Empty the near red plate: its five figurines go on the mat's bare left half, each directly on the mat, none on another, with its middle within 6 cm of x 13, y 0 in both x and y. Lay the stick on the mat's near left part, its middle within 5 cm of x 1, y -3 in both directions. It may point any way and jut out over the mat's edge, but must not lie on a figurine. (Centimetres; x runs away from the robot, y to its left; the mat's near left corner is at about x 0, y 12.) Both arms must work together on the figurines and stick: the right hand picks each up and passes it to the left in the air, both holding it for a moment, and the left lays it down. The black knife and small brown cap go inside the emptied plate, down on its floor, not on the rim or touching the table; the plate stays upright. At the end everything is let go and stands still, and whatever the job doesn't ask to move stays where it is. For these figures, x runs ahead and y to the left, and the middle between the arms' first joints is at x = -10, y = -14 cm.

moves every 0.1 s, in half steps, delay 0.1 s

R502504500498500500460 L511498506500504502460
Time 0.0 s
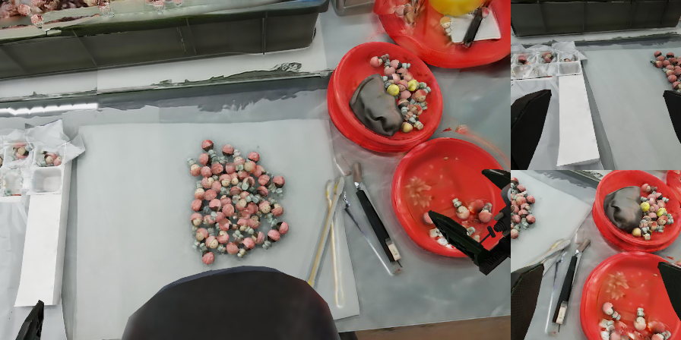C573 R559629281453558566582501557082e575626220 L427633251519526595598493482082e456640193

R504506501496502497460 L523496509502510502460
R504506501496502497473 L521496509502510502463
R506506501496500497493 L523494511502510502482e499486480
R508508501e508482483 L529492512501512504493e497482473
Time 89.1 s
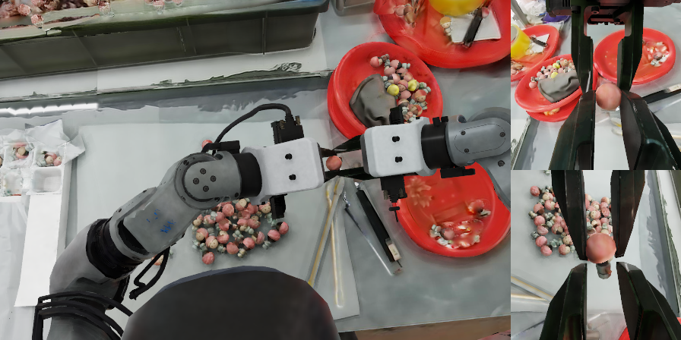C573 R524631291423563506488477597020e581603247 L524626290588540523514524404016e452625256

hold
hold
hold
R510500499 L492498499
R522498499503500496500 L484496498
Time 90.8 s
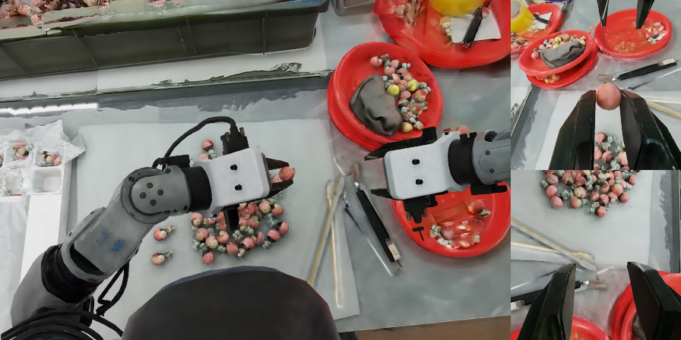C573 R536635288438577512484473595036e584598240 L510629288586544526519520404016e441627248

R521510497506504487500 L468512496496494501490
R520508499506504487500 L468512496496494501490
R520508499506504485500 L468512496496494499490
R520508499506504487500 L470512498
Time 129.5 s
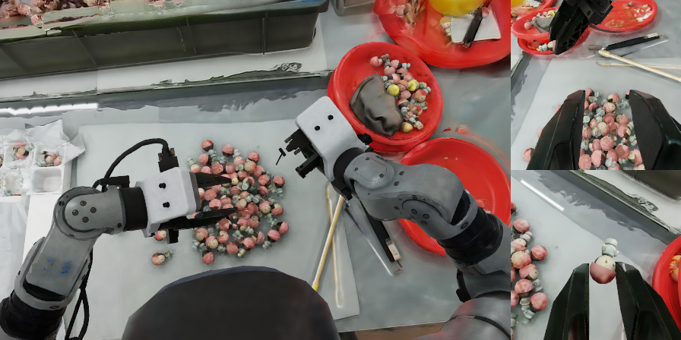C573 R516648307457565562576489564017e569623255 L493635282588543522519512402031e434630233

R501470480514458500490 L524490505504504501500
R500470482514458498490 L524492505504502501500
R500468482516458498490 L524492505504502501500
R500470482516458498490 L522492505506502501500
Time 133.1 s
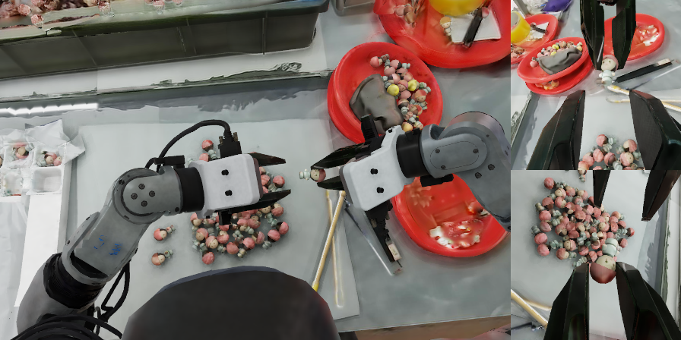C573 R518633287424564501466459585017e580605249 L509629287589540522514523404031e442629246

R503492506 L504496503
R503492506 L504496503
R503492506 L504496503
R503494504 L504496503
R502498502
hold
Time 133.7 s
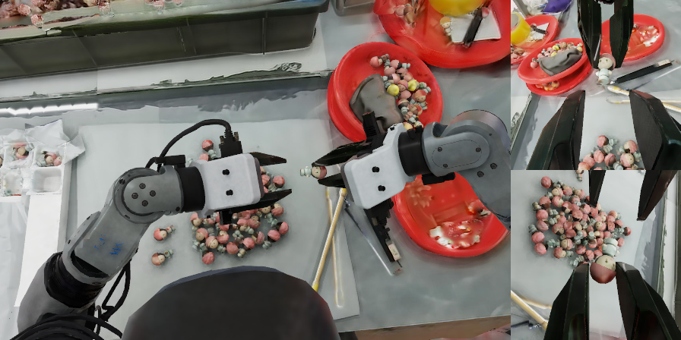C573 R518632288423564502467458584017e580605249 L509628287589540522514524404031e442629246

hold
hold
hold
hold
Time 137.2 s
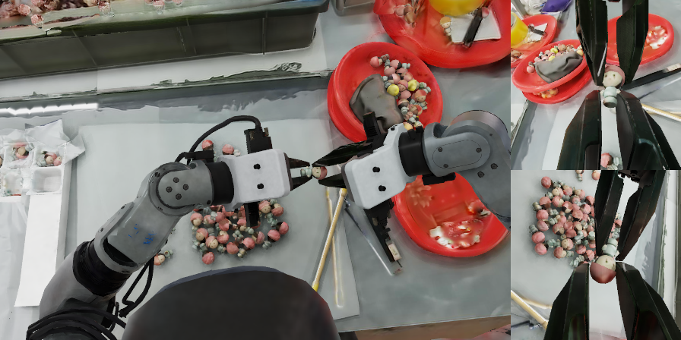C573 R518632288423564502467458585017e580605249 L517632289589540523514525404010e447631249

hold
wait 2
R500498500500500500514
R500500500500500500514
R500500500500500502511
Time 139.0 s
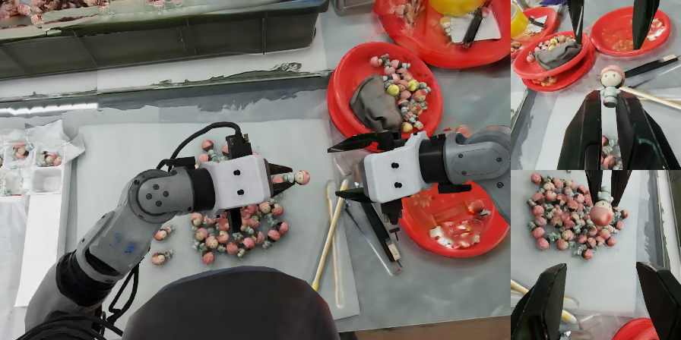C573 R524634289422562510484465592049e582603243 L511633288588542524515523404010e443631246

R500504500494516501500 L479500493498498500491
R502506500494518501500 L477504491496498499491
R502508498492520501500 L469508490496496501491
R502508500492520501500 L471506490498496500491
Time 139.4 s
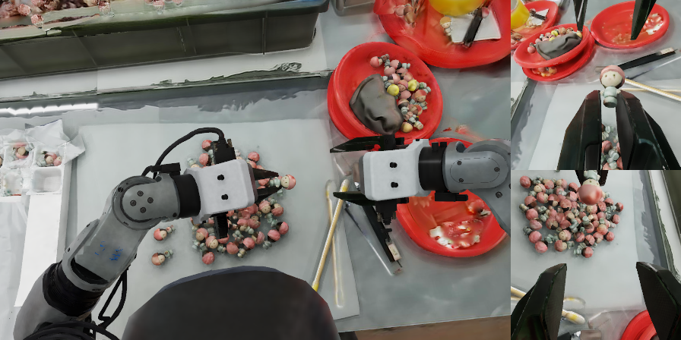C573 R524635289423562516495469595049e583602241 L506634286587543525517521404010e441631242

R500508500492520501500 L471504490498496500491
R502508500492520501500 L471506490498496500491
R502510498492520501500 L471506490498496502491
R502510498492520499500 L471508490498496502491
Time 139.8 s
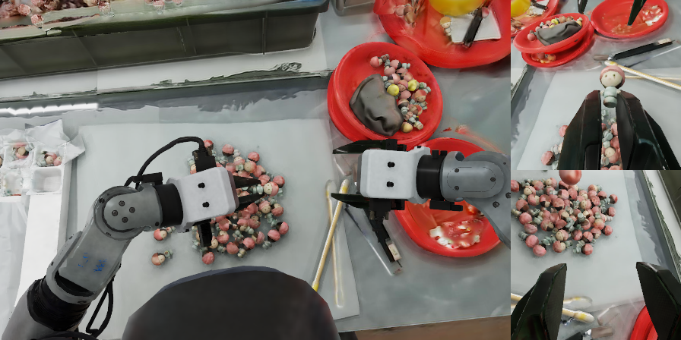C573 R524636289425562523508474596049e584602239 L501636284586544526520519404010e437631238

R502506498494514499500 L481502493
R502506498494514499500e501510492 L481504493498496500491
R502508498494516499500e501510492 L477506493
R503512496492518499500 L471510490496496501491
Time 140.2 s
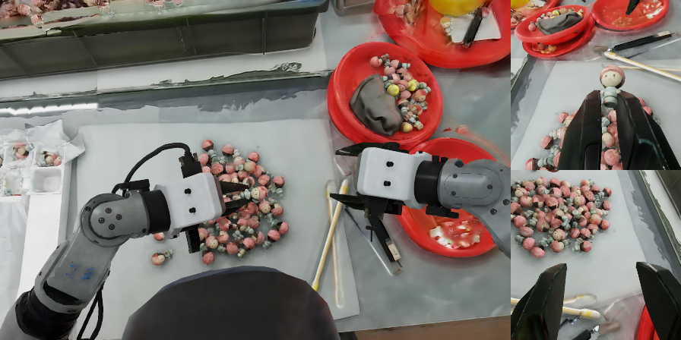C573 R524637289427562528518477596049e584602238 L497637283585545527522517404010e435631234

R504514497492520499500 L469508492498496502491
R503510496494514499500 L480504495
R503510496496514501500 L481504493498496500491
R503510496496516499500 L477506493498496500491
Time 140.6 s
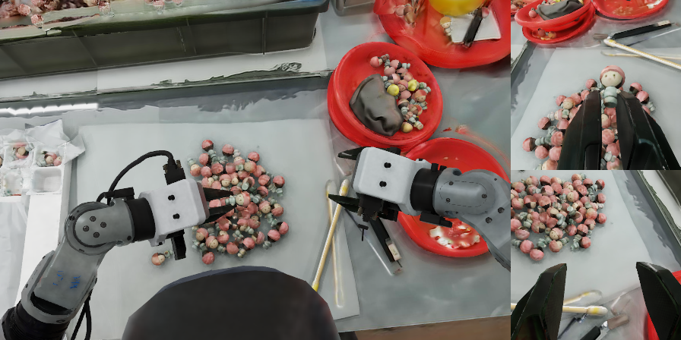C573 R525639289430563533528481594049e584603237 L492639282584547529524516404010e433631230

R504512497494520499500 L469510490496494499491
R503512496492520499500 L469508492496496499491
R503510496494512499500 L478504495
R503510496494512499500 L478504495498496502491
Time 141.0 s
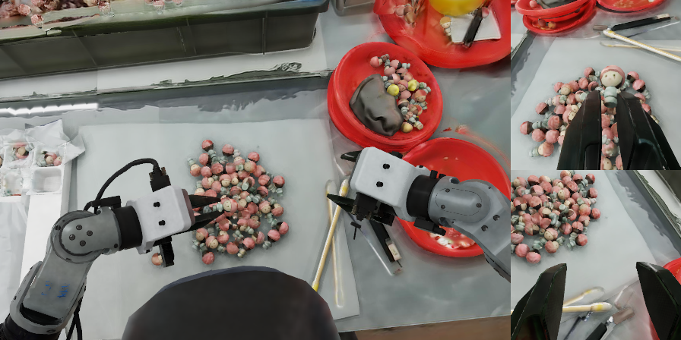C573 R525640289434564539538484591049e584604236 L488641280583547530526513404010e432630225

R502510498496516499500 L475508493
R503512496494520501500 L469512492496494501491
R503512494494520499500 L469510492498494502491
R503508496496512499500 L476506497
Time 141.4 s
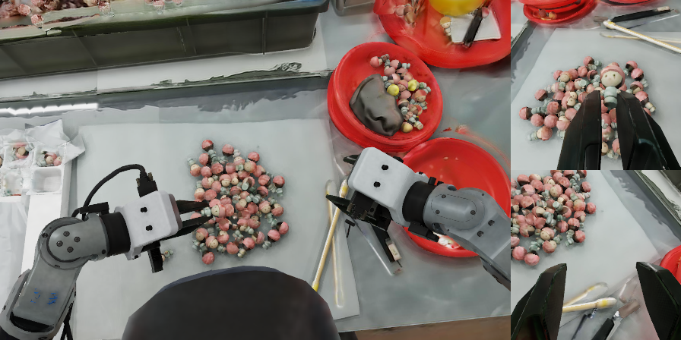C573 R526642289438565544547487587049e584605236 L484643278582548530528512405010e431629222

R501510496496512499500 L476506495498496502491
R502510498496516499500e500494502 L474508495496496501491
R503512496494518499500e500494502 L467512492496494501491
R503516492494518499500 L467512492496494501491e501502476
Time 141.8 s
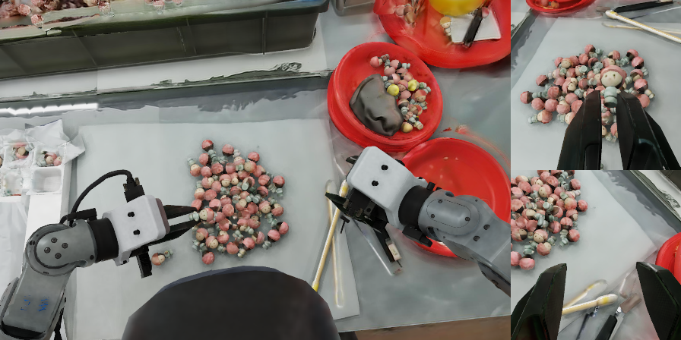C573 R526642289442565549556488582049e584606236 L480644277581550532531510405010e430629219

R501514492494512499500 L476506495e502504484
R501512492496512499500 L476506497
R501512494496516499500 L471510494497496504491
R501514492496518499500 L465514491496494503491
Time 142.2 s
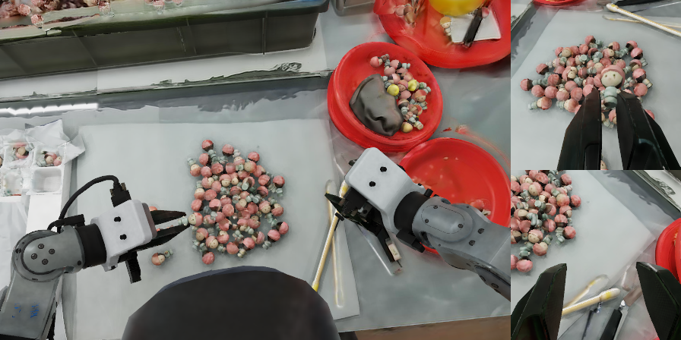C573 R527644289447566553563490577049e584606236 L476645276580550532532508406010e430629215

R501516492494518499500 L465514493496492503491
R501514492494512499500 L474510497498494502491
R501514492496512499500e500498502 L474508495498496502491
R501514492496514499500e500498502 L471510492496496503491
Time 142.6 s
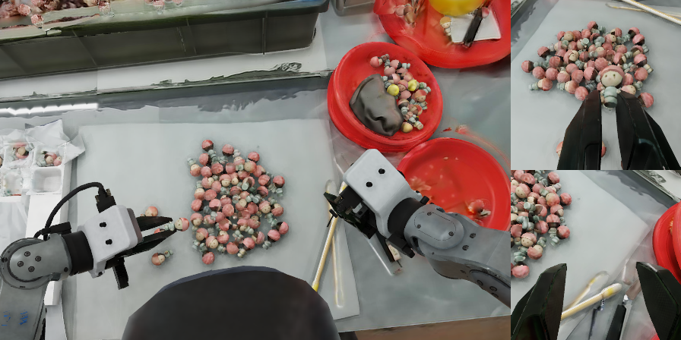C573 R528645289453567557571491569049e583608236 L471647275579551534535507407010e430628212

R499514492496518501500 L465514491496494503491
R499516492496520501500 L465514491496494503491
R499512492498512502500 L474510495
R499512492498512500500 L474508495497496504491
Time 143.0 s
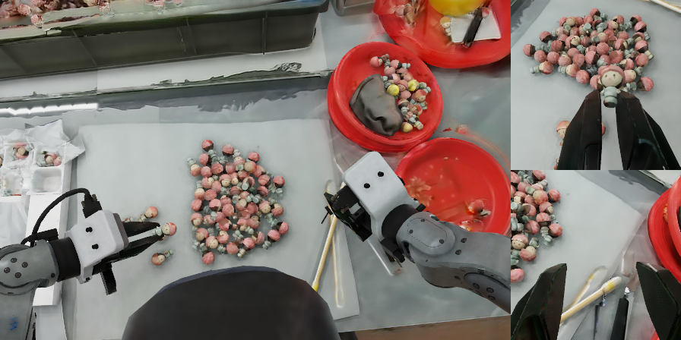C573 R528647289459567562579492561049e583608237 L467649273578553534538505407010e430627210

R501510494498514500500 L471510492496496503491
R499514492496518501500 L465514489496494503491
R499514490496518501500 L465514489496494503491
R497512492498510502500 L475510493
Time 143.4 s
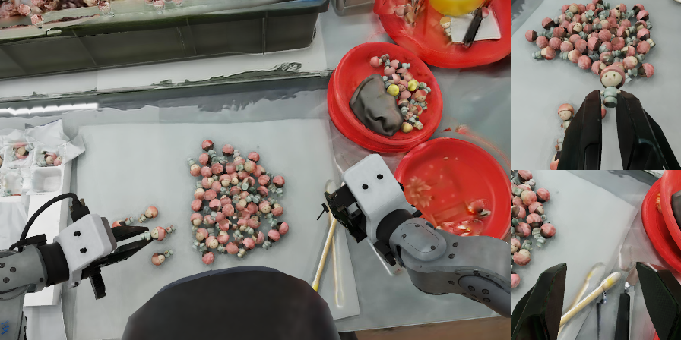C573 R529648289466567565585492552049e582611237 L462651272577554535540503408010e430627208

R497510492498510502500 L475510493498496502491
R499510494500514502500 L471512492496494501491
R497512492500518502500 L465514489496494503491
R497514492500518502500 L465514489496494503491
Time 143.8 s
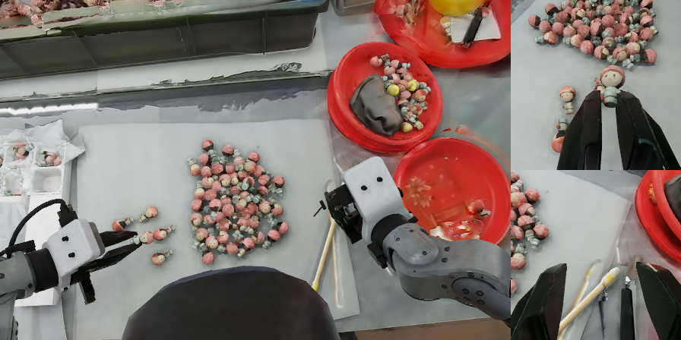C573 R530650289471567568590494544049e581614237 L458653271575555536542502409010e430626206

R495510491498510500500 L475510493496496503491
R497510492498512500500 L475512493496496501491
R497510492500516502500 L473514490496496501491
R497514492499522504500 L467518490496494503491
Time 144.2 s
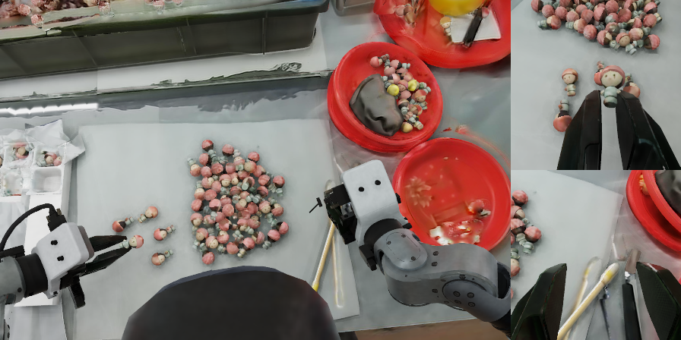C573 R530651289478567571594494534049e580618237 L454655269574557536544501410010e430626205

R497510494502516502500 L475516491496494503491
R499510494502516502500 L479518493496496501491
R501512494502518502500 L481520493e494490497
R499514492501522504500 L479524491496496501491e494490497
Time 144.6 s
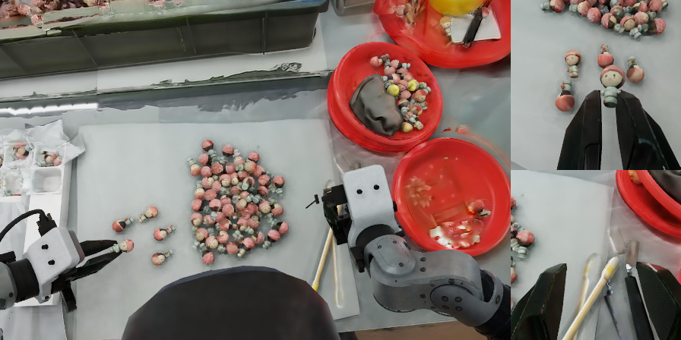C573 R530653289486567573597497522049e577623235 L450657268572558537546500411010e430626205

R499512492502516500500 L487518492
R499512492502516500500 L493516495
R499512492502516502500 L494518497
R497512492501516504500 L494522497
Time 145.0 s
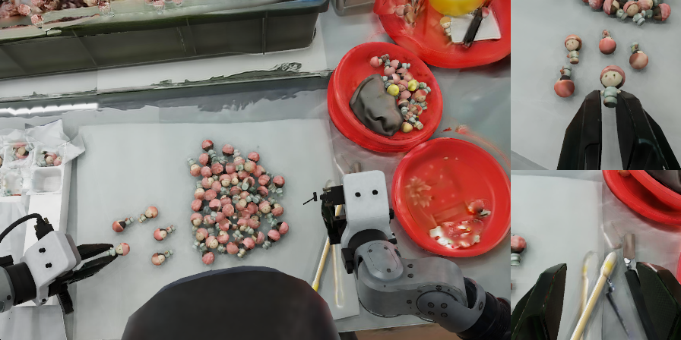C573 R531655288494566575599498510049e574627234 L449660267572559537547499412010e430625205

R499512492500514502500 L494520497
R497512492500510500500 L495516495
R493512489 L497512496
R491512489502502500500 L497510496e494490499
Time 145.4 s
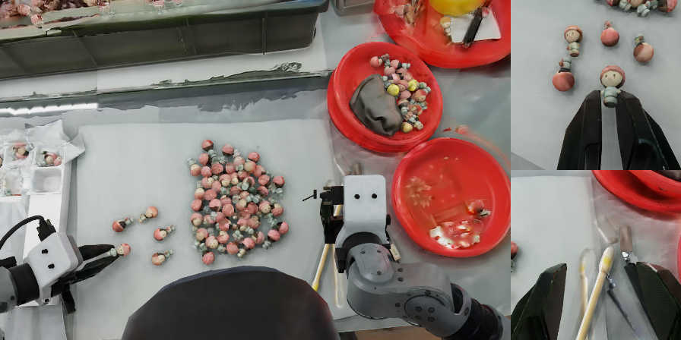C573 R531656288500566575600499500049e571631232 L448663267572559537547499412010e430626205

R492512487502502502500 L498508498e494490501
R491510489 L498506498
R491508489 L498506498
R489508491500500502500 L498506498
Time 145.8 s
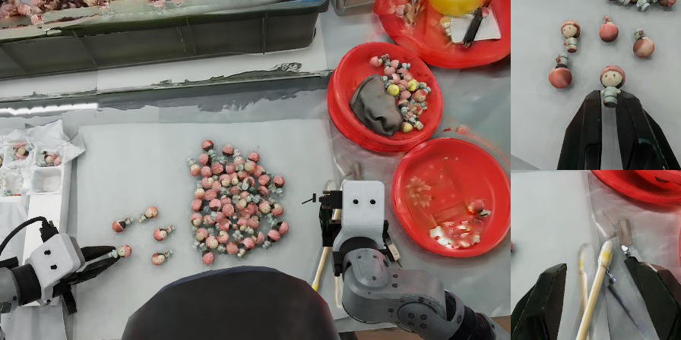C573 R532658287502565576600500497049e570632230 L448664267572559537546499411010e430626205

R489508489 L498506498
R489508489 L498506498
R489506489 L496506499
R487506488 L496504499
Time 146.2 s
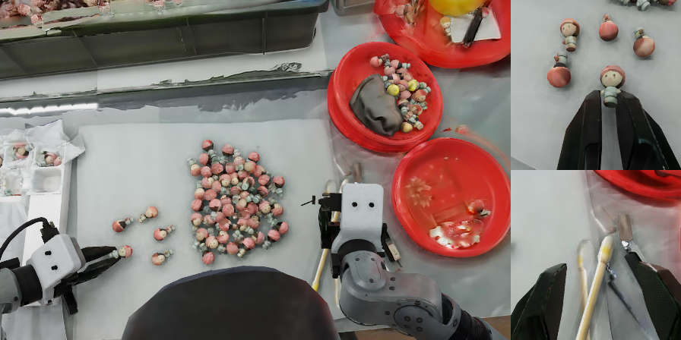C573 R532660286503565576600500496049e569633228 L448665267572559537547499412010e430626205

R487508488 L496506497
R487508488 L498506498
R487508488 L498506498
R487506488 L498506498
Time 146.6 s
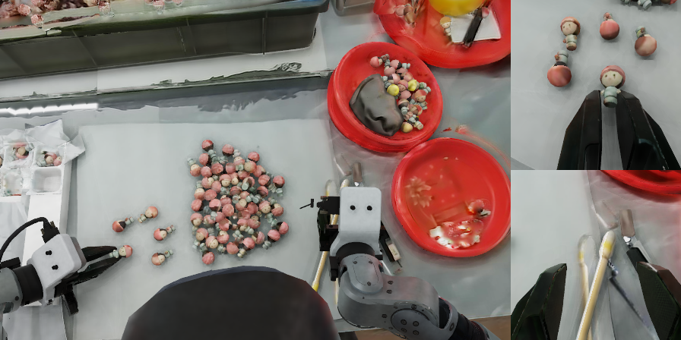C573 R531661286504565576600500496049e569633227 L448665267572559537547499412010e430626206

R489504489 L496504497
R489502491 L496504497
R489500492 L496502497
R489500492 L496502497
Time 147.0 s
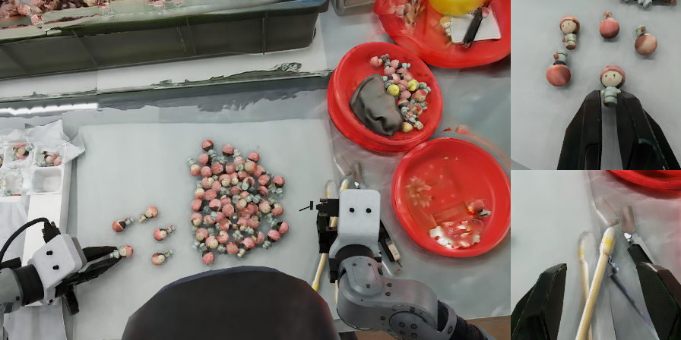C573 R531662285504565576600500496049e569633227 L448666267572559537547498412010e430626206

R489500492 L496502497
R489500492 L496502497
R489500492
R489500492 L496502497
R491498493
R493498495
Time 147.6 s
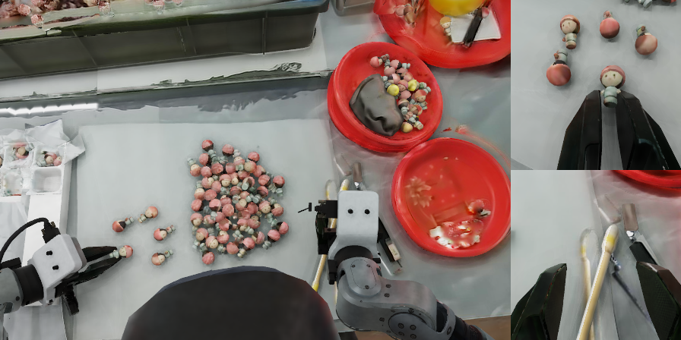C573 R531662285503565576600500496049e569633226 L448666267572559537547499412010e430626206

R494498497
R494498497
R494498497
R494498497
R494498497
R494498497
R494498497
R496498497
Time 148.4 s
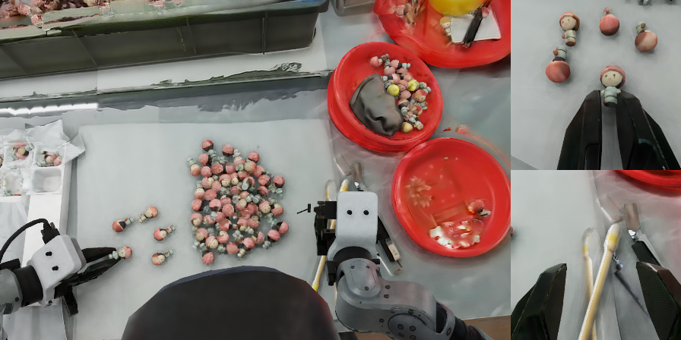C573 R530662284502565576600500497049e569633226 L448666267572559537547498412010e430626206

hold
hold
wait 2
R499502496501500496492 L500500500500500500518
R499506494499500494492 L500500500500500500518
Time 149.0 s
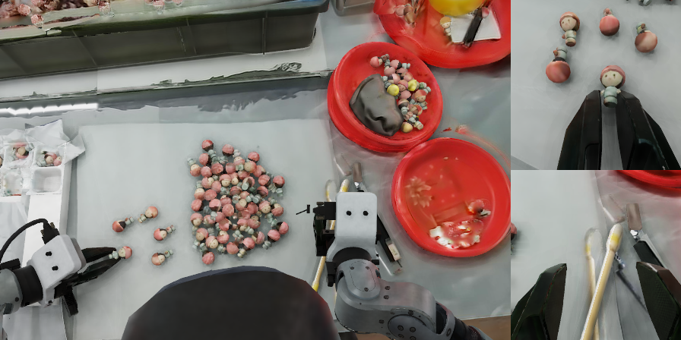C573 R530661284502565576600500497048e569633226 L448666267572559537547498412011e430626206

R497512490497500492495 L500500500500500500514
R496516487495498489500
R497520490497498492500
R499524492497498492500
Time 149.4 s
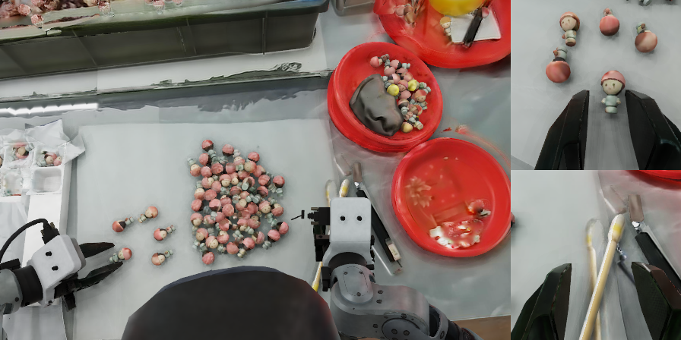C573 R529663282504566575600496497042e567634226 L448666267572559537547498412026e430626206

R501524496
R498524498
R500520500
R500516500
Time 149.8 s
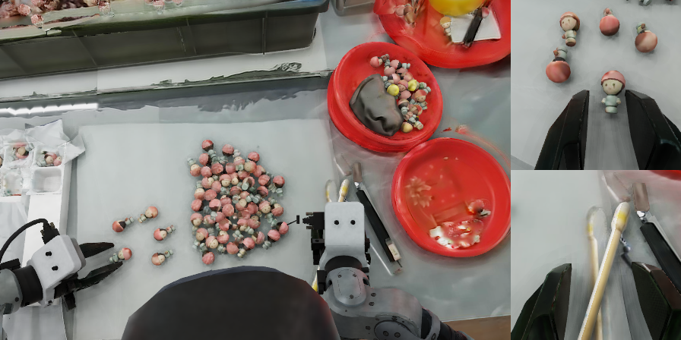C573 R529667282506566574600493498042e567635225 L448666267572559537547498412026e430626206

R500510500
R500506498
R500504498
R500504498
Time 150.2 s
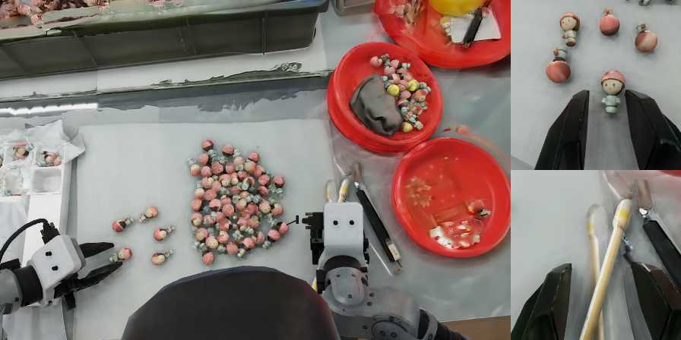C573 R529668282506566575600493498042e566635225 L448666267572559537547498412026e430626206

R500504498498500500460
R500504498498500500460
R500504498498500500472
R500504498500500500489
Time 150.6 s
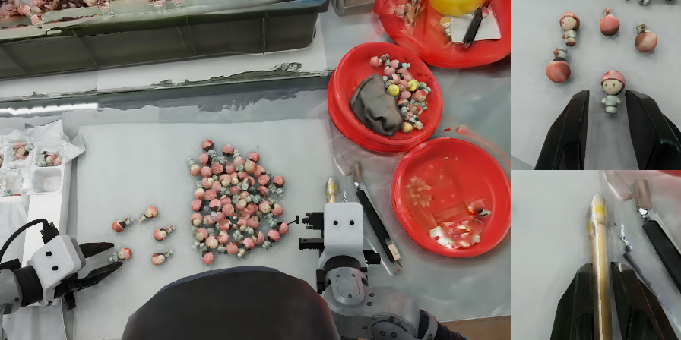C573 R529668282506566575600493498012e566635225 L448666267572559537547498412026e430626206

R500502498500500500489
R500502498500500500489
R497490506 L502488500
R496476514 L504478501
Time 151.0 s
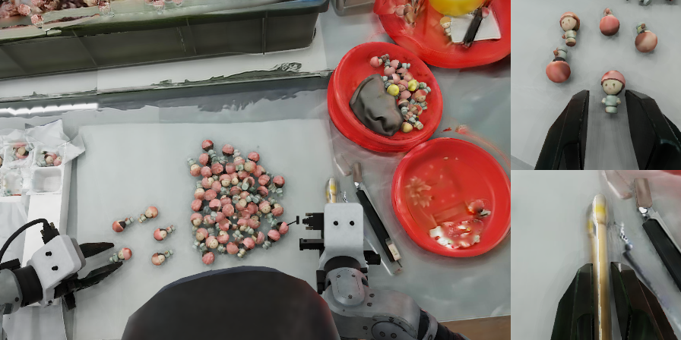C573 R529668282506566575600493498012e566635225 L448666267572559537547498412026e430626205

R487458522498490500490 L513462506502502500510
R480446526498482500490 L521452509504504501510
R476452517498470498490 L529454512506506501507
R473464505497462496490 L533460512506508501500
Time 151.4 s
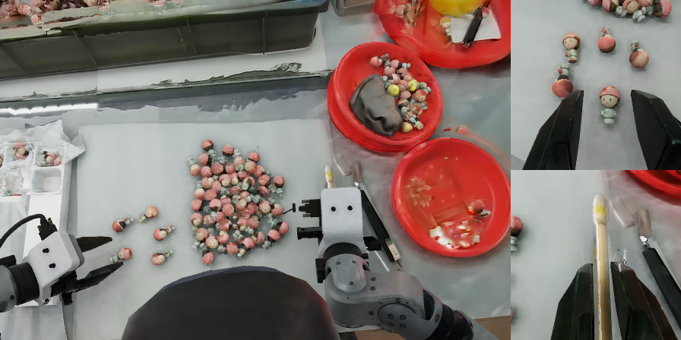C573 R527661286502566575600492505012e567635232 L450660268572560536546500411035e429623205

R472470498497458496490 L537464513506508501500
R466470500498456498490 L537464513506508503500
R466470500498456498490 L539464513508508503500
R466472500498456498490 L536464515508510503500
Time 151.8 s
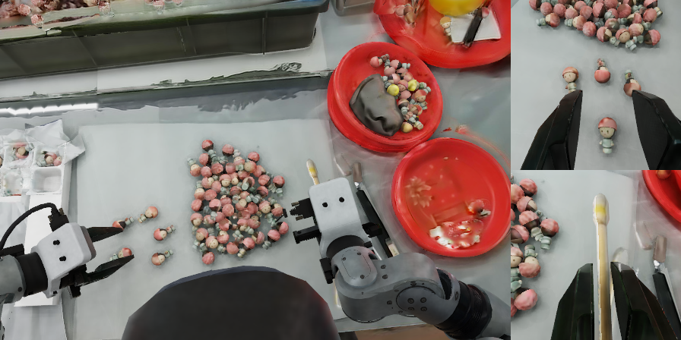C573 R522656286485567572595490529012e570630239 L455654270573559535541503409035e427621206

R468470500498456498490 L537464513506510501500
R468470498498456500490 L537466513506508501500
R470470500500458500490 L539470509504508501500
R470470500500458500490 L539470509504508503500
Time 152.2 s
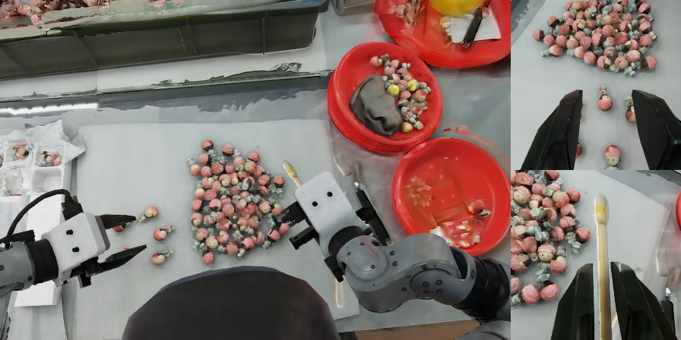C573 R516651285467569565583489554012e573624247 L461647273574558534536509407036e426620209

R469468502502458500490 L537470509504510503500
R471470504502458500490 L537470509504510503500
R473470507504458501490 L537472509504508503500
R475468509506458501490 L537472509504508503500
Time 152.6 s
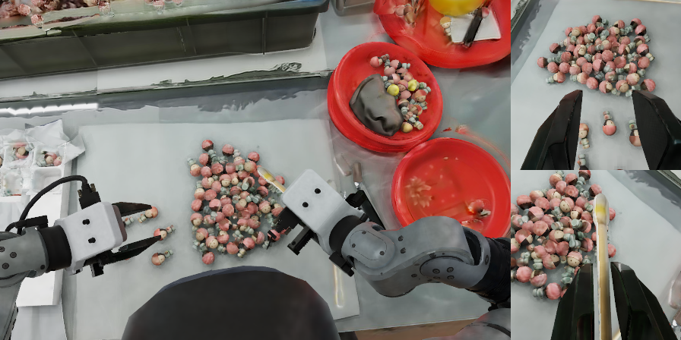C573 R510647283450568553565490575012e574619252 L468641275575558532531513406036e425618214

R476466513510460501490 L535472509502508502500
R476466513510460501490 L535472509502508502500
R476466515510460501490 L535474507502508502500
R478464515512460502490 L535476507502508502500
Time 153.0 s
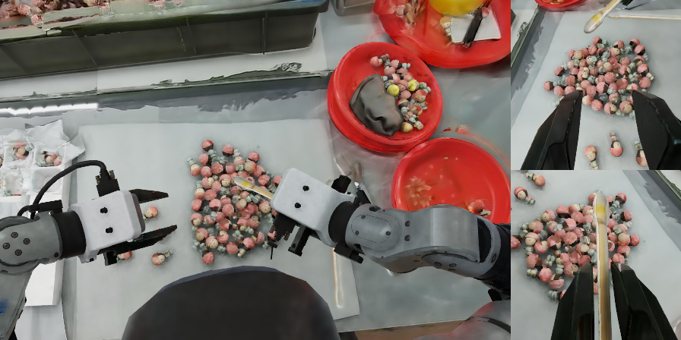C573 R505642282436567538542489590012e573616255 L474635277575558531525517405036e424617220

R476464515514460504490 L535476509504508503500
R474464515514460504490 L535474511504508503500
R472462514516460504490 L535474509502508502500
R472462514516460504490 L535474511502508502500
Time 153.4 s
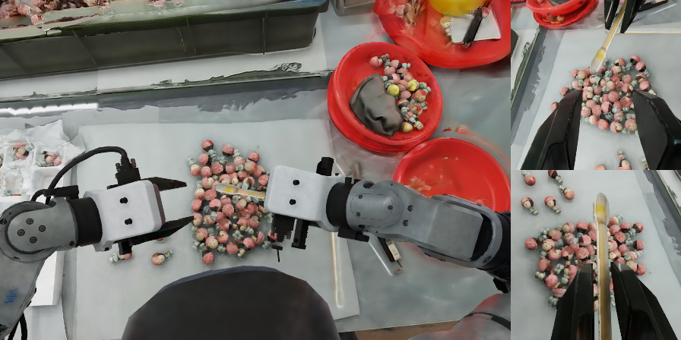C573 R500638282427564523517485597012e573612258 L480629279576558529520522404036e424615228

R472464512514460504490 L533478508502508502500
R472464514514460504490 L531478510502506502500
R480472515512470504490 L523484509502504502500
R488478515512480504490 L517488508
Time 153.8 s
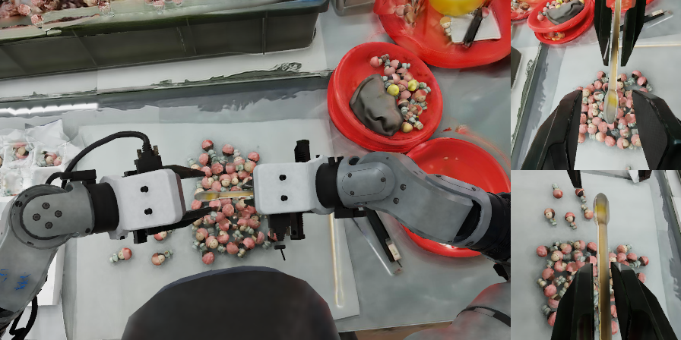C573 R495633281422562506492479598012e571609262 L486624281577558526514524404036e426614235

R494484513508492503490 L507496505
R496482514508498503490 L503496504
R498484516506502503490 L501498504
R498484516506502503490 L501498504
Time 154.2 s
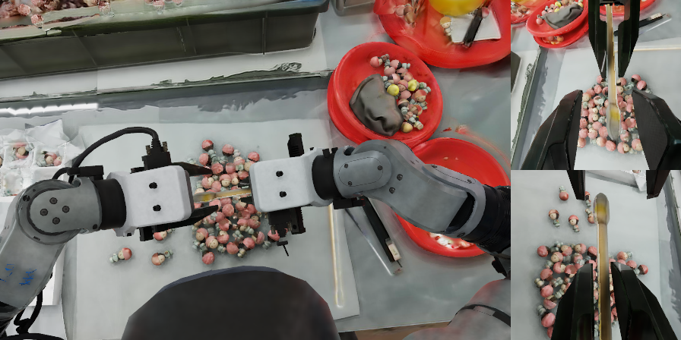C573 R495632281421562502485478596012e571609263 L488623281577559525514524404036e427613238

R498484516506502503490 L501498504
R498484516506502503490 L501496504
R498484516506502503490 L501496504
R498484516506504503490 L501496504
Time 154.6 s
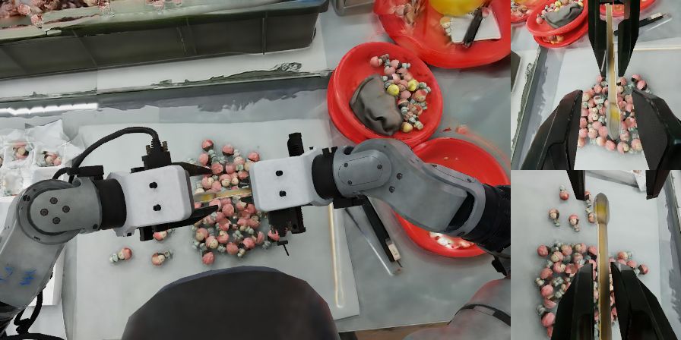C573 R495632281422562502485478596012e571609263 L487623281577559525514524404036e427613238

R498484514506504503490 L501496506
R498484514506504503490 L501496506
R496484514505502505490 L501496506
R498484514505502505490 L501496504
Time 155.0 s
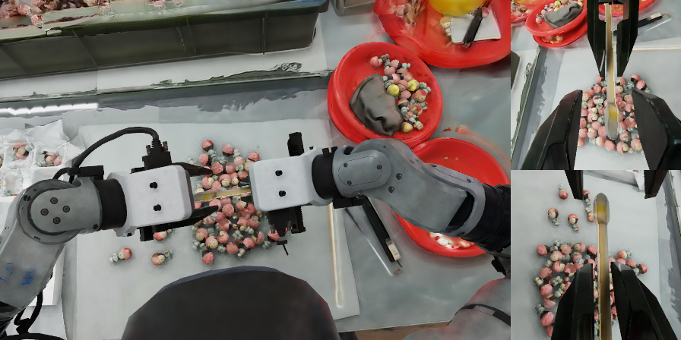C573 R495633282422562502485478596012e570609263 L488623281577559525514523404036e427613238

R498484514505502505490 L501496504
R498486514506502503490 L501496504
R500486516506504503490 L501496506
R500486516506504503490 L501496506
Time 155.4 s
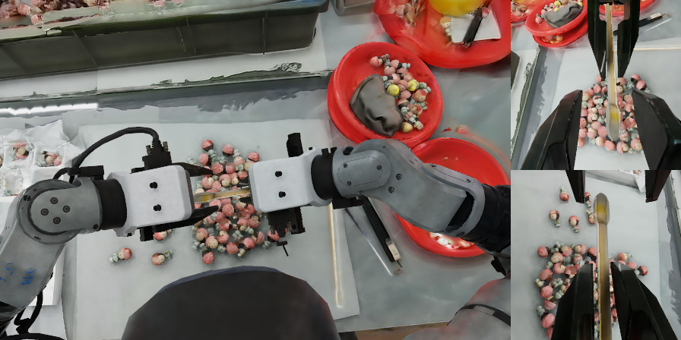C573 R494632281421562502485478596012e570609263 L488623281577559525514523404036e427613238

R500484516506504503490 L499496504
R500486516506504503490 L499498504
R500486516506504503490 L499498504
R500486516506504503490 L499498504
R500486514506504503490 L502498502
R500486514506504503490 L500498502
R500486514 L500498502
R500488512 L499498504
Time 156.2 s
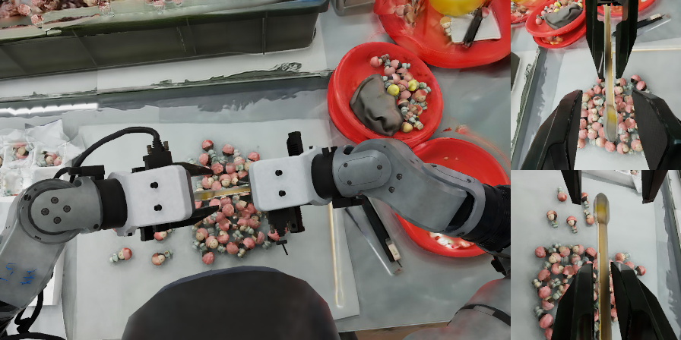C573 R494632282421561503485477596011e570609263 L488623281577559525513524404036e427613238

R501488510 L499496504
R501488510 L499502504
R501488510 L501506504
R499490510 L501512506
R499490510 L501512508
R499492508 L501512506
